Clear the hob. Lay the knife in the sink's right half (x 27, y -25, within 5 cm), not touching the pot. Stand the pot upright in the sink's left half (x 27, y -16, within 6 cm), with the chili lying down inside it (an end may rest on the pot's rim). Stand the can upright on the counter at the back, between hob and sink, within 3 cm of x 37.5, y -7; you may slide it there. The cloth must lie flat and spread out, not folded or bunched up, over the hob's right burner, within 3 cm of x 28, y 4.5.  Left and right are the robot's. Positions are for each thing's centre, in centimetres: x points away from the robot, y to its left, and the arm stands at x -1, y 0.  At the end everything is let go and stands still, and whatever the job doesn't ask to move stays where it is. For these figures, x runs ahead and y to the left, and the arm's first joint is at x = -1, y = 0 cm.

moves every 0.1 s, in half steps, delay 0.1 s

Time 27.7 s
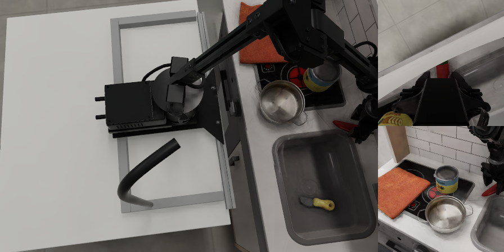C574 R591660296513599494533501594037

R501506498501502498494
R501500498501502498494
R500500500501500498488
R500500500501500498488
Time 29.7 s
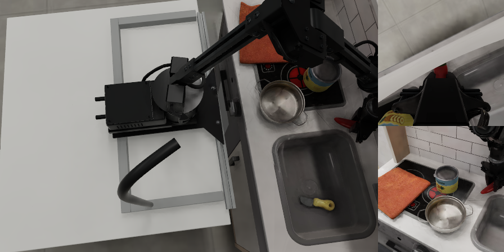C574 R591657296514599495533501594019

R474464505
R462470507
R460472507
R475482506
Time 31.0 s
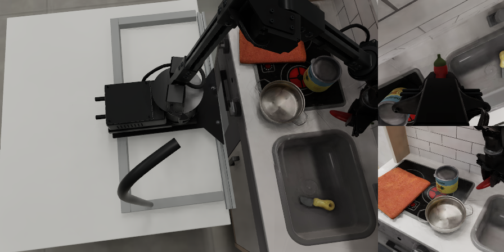C574 R584649297515599494533500594019

hold
R473498509505504506500
R447494517508510513500
R439490521509514514500
R440490523509514512500
R441492525508512513500
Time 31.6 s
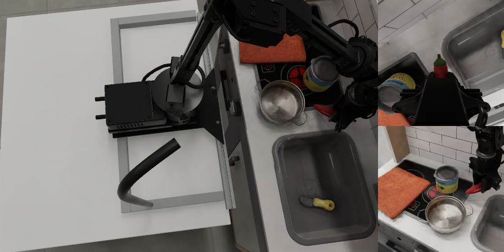C574 R574648299506600498540499592019

R438492526509510514500
R439494527508510513500
R439494524506512515500
R441506525506512515500
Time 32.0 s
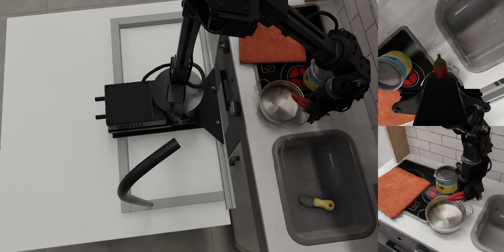C574 R561647304495600504548499588019

R450514523507510510500
R468512516504506508500
R486520509
R495528506
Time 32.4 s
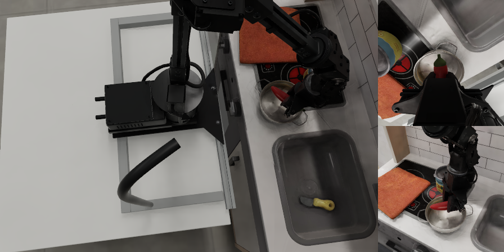C574 R551649307487599508553500585019

R494530505
R496526505
R496524505502500504500
R499516504
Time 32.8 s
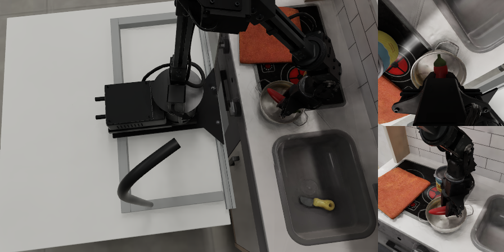C574 R551653308488599508554500584019

R500514503
R500518503
R500520503
R499520502
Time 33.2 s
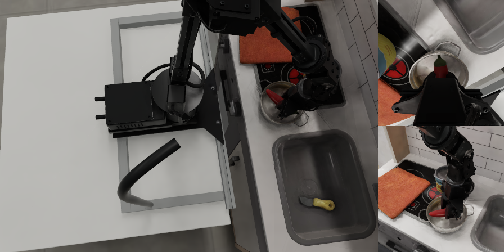C574 R551655308487599508554500584019

R500514503
R499508504500500500514
R500506503500500500513
R500504503500500500508
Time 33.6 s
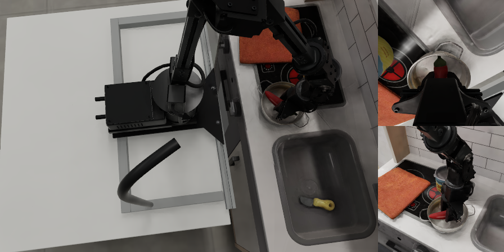C574 R550657308487599508554500584026

R500504503
R502504501
hold
hold
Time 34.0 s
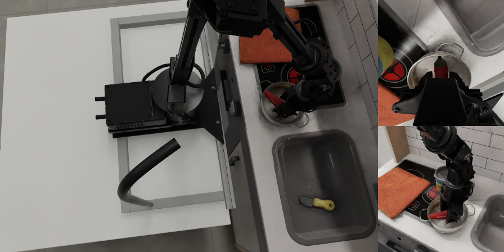C574 R551657308487599508554500584030

hold
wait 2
R502472501
R502446501
R494444485505500486500
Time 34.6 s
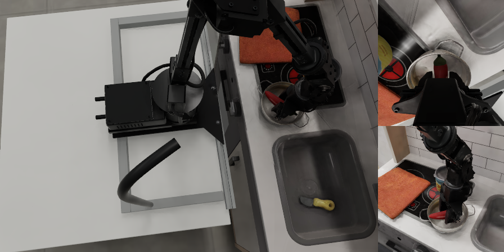C574 R549656308485598509554501584030

R487450470511500473500
R482470461512504471500
R477486460510508477500
R481492466508508483500
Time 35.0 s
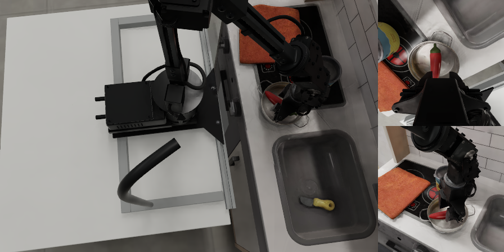C574 R546648305498599516551487585030

R488494473505506486500
R493500480504506488495
R494506485503504490495
R494508488502504491500
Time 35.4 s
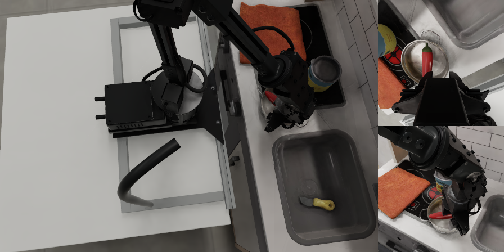C574 R544649301507597521551478583028

R494508488500504493500
R495508486502502494500
R497508488502502494500
R497504490
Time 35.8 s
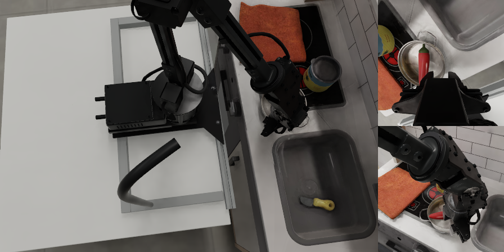C574 R543650300513597523550474582026

R496500495
R498500496
R499498494
R501498496
R500498497
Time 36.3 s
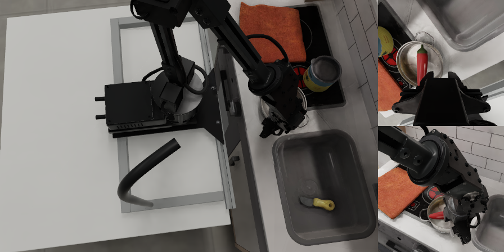C574 R543651299514596523551474582026

hold
hold
hold
hold
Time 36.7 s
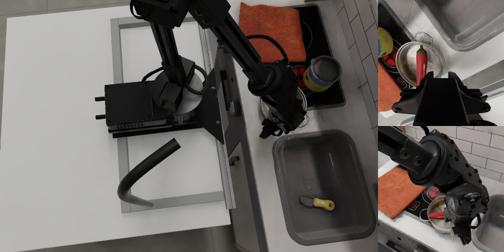C574 R543651299514596523551474582026

R507508498
R515516496
R514524501
R509526504
R507528508
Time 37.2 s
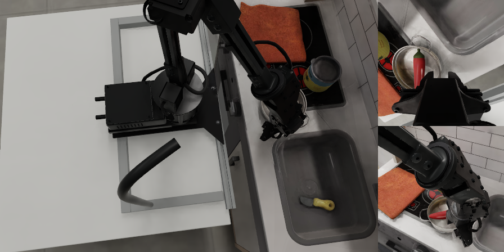C574 R544654298514596522552473581026

R507528510
R506518509502498501473
R501506506502498501473
R500502503500498500487
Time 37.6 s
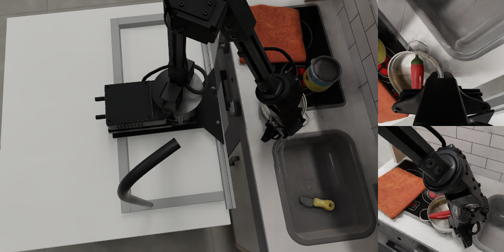C574 R546658299515596523552473581009

R500502503500498500494
R500502503500498500494
R500502503499500502494
R502496501
R502488501
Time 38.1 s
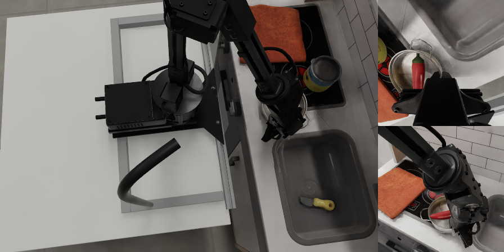C574 R546658299516596523552473581006

R503482502
R503480500
R504466501
R506450499
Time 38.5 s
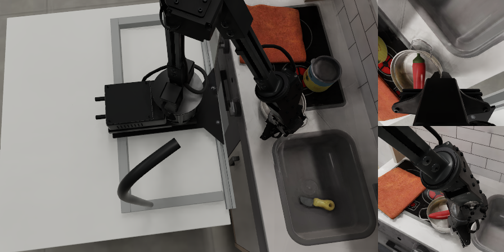C574 R545656300513596523555473579005

R510462497499496494495
R514480495498498493495
R508490496
R508490496
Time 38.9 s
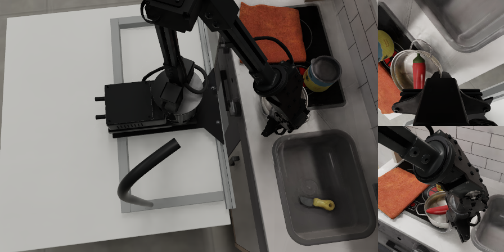C574 R545652300513596524554473580005

R507492498
R508490496
R505494496
R502496497
hold
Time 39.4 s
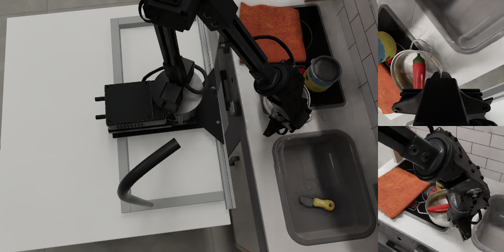C574 R545651300514596524553473580005

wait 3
R512504477
R525508454
R531510439
R526516439
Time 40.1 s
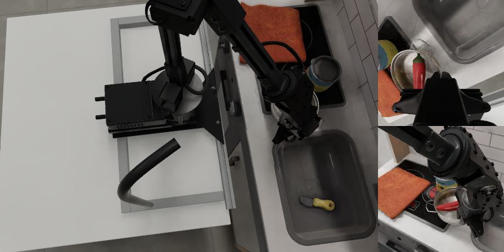C574 R550650295516596523551472581005

R527514441
R526514439
R527516438
R527516438
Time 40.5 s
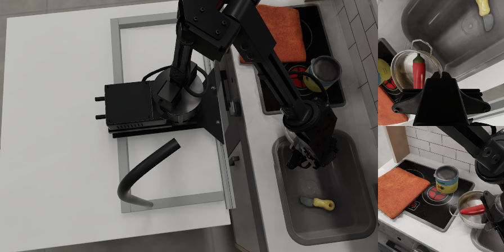C574 R556652283516596523552472581005

R526522439
R525528444
R519542452
R515548461
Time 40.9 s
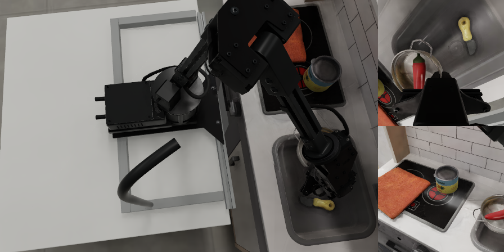C574 R563655272516596522552472581005

R507536475
R502534487
R500536493
R499536494
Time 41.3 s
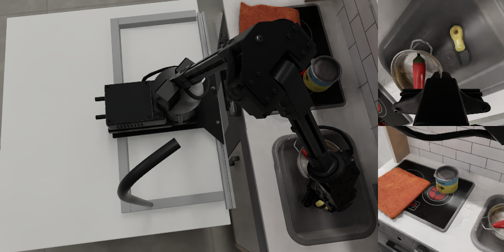C574 R564662268514596523551473581005

R498530496
R501524496
R500518497
R500516497
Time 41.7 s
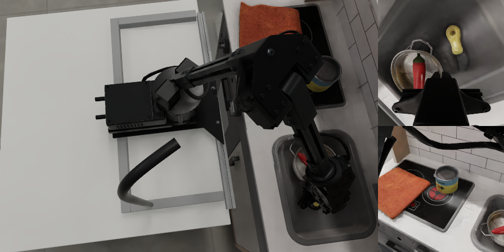C574 R564666267513596523551474582005

R501518498
R501520498
R498520499
R498514499
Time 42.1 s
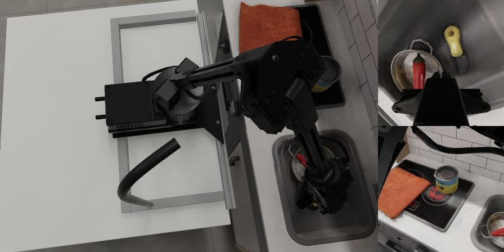C574 R564669267513596523551474582005

R500508500501502498514
R500508500501502498514
R498508499502504501510
R498508499
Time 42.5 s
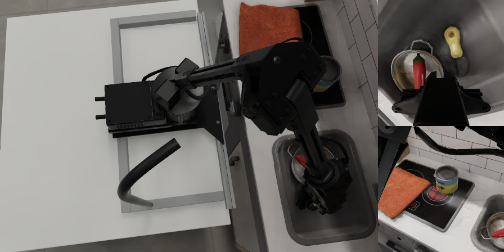C574 R564669267513596523550473582017

R498508499
R498504499
hold
hold
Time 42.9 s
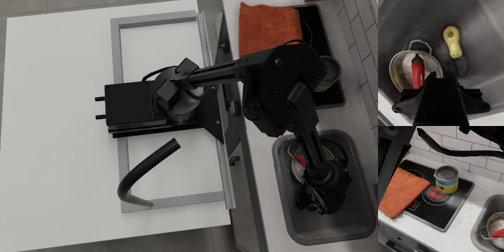C574 R564670267513596523551473582017

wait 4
R497486498
R495470494
R494460491
R494456488
R495450506496500499500
R493444525493502500500
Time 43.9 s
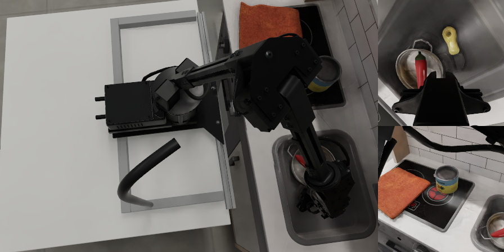C574 R564664265515596524553472580017

R490456550490502500500
R485476569489504502500
R487490580488502503500
R485492579488500503500
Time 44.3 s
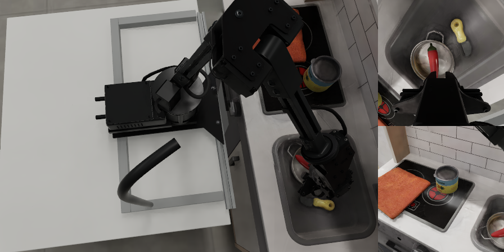C574 R562657273517597516560477576017

R486494578489500502505
R485496579487500500505
R484496578487500500505
R485496579489500502500
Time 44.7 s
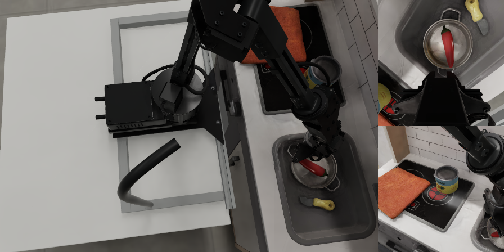C574 R560656287518598506566483573022

R485496576487500500500
R484498578487500500500
R484498578487498500505
R484496578488498499505
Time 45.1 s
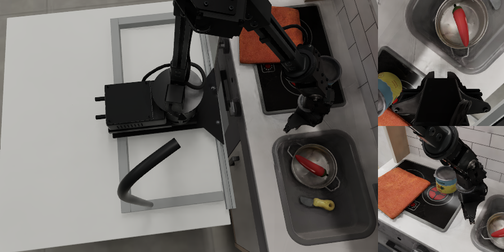C574 R559655300517598496572490569025

R482498577488498499505
R483498575486498499500
R483498575486498499500
R483498575487498500500
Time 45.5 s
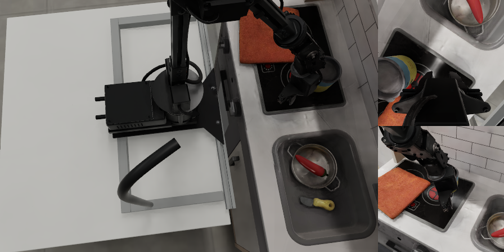C574 R557654314520597487577493564030

R492498574487498500505
R497496573487498498505
R499498547491496498500
R507498538493494500500
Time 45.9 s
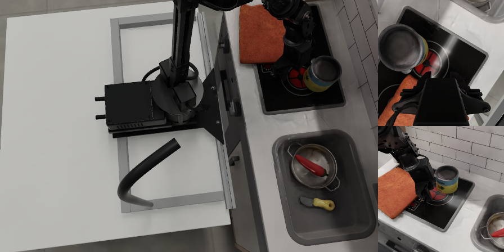C574 R555654327519596480579497561034

R516498535491500498500
R518500539491498498500
R509500524493496500500
R510502513496496499500
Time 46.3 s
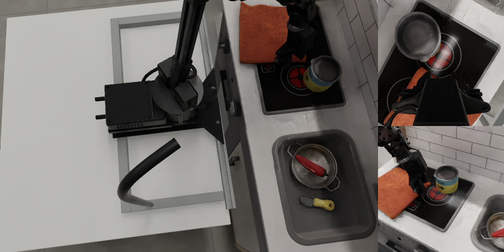C574 R558654333519595477580498560034

R516502509
R517502508496498499500
R514504505494498501500
R512504504494498501500
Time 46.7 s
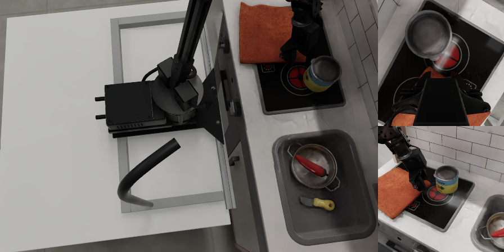C574 R561654336520595476580498560034

R512504504
R514502505
R510502503
R504500501
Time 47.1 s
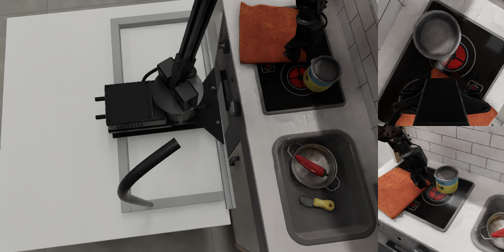C574 R564655337520595475581499559034

hold
hold
hold
hold
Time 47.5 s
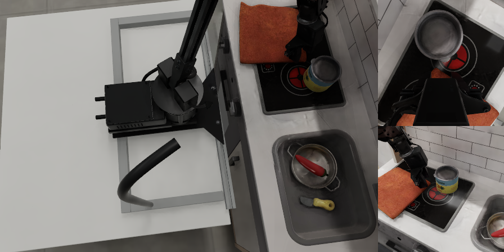C574 R564655337520595475581499559034

hold
hold
hold
hold
